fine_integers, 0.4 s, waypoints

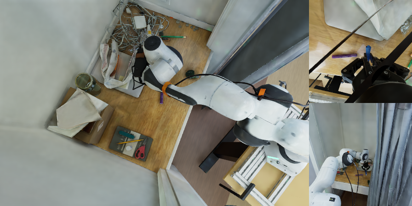R 734 125 57, -10 -7 -99, 58 -81 0, 17. Camera 498 421 1102, 13 -14 -98, -73 -68 0
73408,12457,5719,29520,9502,-1757,1681

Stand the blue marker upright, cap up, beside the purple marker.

73012,12419,7198,29399,9544,-2059,48
